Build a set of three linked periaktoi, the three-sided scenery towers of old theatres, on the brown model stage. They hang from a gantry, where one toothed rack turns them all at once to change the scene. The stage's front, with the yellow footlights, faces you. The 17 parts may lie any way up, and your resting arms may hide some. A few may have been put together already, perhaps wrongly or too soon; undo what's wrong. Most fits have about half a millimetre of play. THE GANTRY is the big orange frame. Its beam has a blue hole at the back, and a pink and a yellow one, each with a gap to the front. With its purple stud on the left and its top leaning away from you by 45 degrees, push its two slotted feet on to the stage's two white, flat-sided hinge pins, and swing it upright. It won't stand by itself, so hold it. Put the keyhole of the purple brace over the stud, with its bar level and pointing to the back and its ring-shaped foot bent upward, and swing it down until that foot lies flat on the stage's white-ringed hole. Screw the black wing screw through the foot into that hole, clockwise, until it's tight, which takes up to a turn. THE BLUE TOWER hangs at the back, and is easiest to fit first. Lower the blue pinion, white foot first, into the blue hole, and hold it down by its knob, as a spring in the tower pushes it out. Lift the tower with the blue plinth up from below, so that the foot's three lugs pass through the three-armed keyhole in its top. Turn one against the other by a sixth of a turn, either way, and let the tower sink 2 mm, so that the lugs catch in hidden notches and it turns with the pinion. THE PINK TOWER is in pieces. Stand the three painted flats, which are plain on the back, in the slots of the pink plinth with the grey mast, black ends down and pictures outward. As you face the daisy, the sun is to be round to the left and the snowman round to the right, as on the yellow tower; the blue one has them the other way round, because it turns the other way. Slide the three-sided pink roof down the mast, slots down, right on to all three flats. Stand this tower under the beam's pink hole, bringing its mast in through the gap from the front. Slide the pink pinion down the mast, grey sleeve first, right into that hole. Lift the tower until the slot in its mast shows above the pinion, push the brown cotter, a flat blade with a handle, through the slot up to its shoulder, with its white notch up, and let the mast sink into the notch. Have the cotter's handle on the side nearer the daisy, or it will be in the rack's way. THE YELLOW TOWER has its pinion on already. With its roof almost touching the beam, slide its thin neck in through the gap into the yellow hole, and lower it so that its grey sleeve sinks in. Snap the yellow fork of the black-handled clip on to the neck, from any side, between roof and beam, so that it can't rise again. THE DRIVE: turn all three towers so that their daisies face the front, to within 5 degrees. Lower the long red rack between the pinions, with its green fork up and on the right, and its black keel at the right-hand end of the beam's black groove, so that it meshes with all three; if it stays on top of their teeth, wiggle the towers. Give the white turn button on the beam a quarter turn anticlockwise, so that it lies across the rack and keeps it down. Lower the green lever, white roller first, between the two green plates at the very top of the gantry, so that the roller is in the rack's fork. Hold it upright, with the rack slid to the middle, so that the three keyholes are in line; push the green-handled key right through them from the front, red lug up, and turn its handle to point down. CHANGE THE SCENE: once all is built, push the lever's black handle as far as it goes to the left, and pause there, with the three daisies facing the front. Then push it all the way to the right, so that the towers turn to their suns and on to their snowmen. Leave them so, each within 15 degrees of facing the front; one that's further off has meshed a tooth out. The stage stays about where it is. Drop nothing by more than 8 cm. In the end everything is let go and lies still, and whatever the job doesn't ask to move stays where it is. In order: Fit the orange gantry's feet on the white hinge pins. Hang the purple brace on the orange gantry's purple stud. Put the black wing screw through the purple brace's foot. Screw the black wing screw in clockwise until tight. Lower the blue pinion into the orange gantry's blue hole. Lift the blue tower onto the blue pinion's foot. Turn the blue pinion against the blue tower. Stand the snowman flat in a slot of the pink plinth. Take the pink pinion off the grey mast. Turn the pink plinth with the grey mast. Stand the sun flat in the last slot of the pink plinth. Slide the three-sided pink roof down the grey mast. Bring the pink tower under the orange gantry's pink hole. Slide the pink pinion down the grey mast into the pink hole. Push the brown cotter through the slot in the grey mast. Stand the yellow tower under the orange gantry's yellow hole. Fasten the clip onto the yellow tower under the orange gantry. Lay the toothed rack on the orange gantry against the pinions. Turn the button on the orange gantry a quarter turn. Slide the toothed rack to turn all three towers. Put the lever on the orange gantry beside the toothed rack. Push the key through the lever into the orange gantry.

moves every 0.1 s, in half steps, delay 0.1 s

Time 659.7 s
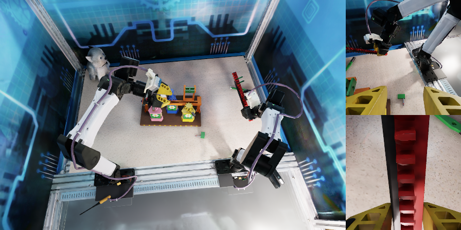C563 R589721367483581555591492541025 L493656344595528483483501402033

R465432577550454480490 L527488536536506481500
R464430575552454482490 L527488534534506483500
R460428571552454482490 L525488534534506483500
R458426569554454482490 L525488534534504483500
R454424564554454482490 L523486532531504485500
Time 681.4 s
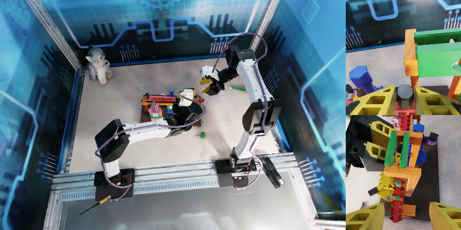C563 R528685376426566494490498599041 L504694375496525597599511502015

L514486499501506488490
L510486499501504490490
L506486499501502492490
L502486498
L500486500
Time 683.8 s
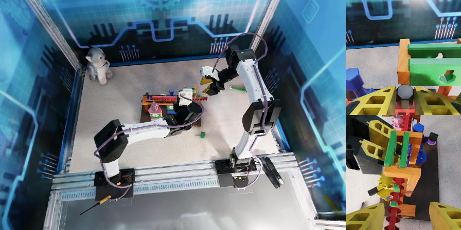C563 R528685376425566494490498599041 L506693375501524597600500499015

L494524501
L494524501
L494524499
L494526499
L496520500
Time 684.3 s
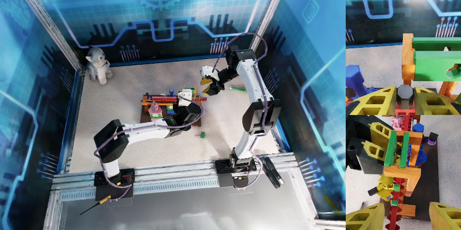C563 R528685376425566494490498599041 L506694375501524597600500499015

L500510502
L502504500
L502504500
L502506500
L500504500
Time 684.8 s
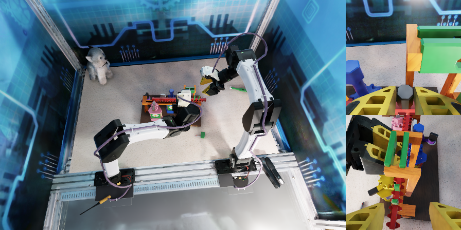C563 R528685376425566494490498599041 L505695375501525597600499499015

L500504500
L500504500
L500504500
L500504500
L500504500
L500504500
L500506500
L500506500
L500508500
L500508500
L502510500
L502510500
L502512500
L502512500
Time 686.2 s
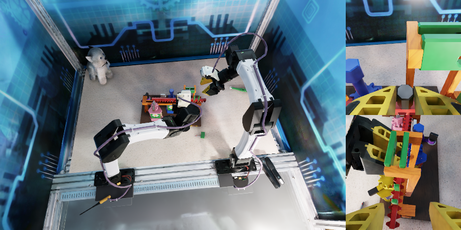C563 R528685376426566494490498599041 L505696375501525597600499499015

L502512502
L504510502
L504514502
L504518502
L502524502
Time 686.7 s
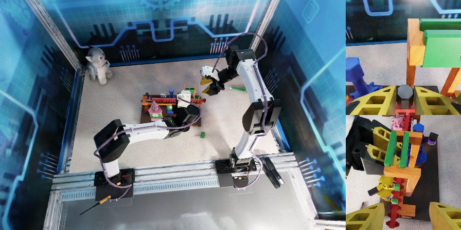C563 R528685376426566494490498599041 L505696375502525597600499499015

L502528502498498502490
L504526502
L504522502
L504522502
L504520502
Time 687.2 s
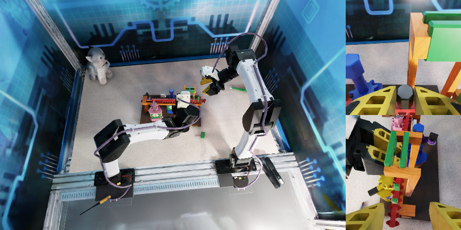C563 R528685376426566494490498599041 L505697375502525597600498499015

L504520502
L504522502
L504518502
L502512502
hold
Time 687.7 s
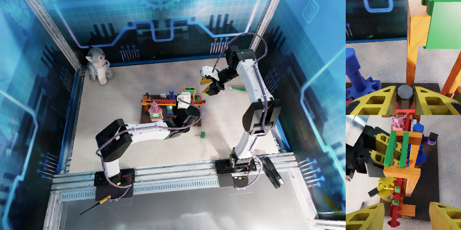C563 R528685376426566494490498599041 L505700375501525597600499499015

hold
hold
L502502500500500500514
L502502500500500502514
L502502500500500502512
L500494500
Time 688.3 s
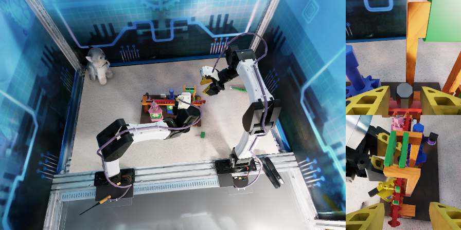C563 R528685376426566494490498599041 L505701375501526597600500499027

L500490500
L500490500
L494488479500498500500
L485488459500494502500
L481492444497494508500
L476494432495498514500
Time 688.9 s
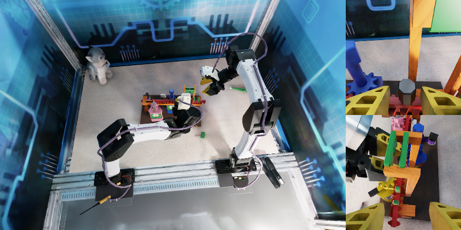C563 R528685376426566494490498599041 L505702374499526597600501501027

L478490424486506521500
L479492422479514530500
L476478428473522534500
L475460436469528532500
L468452451466530527500
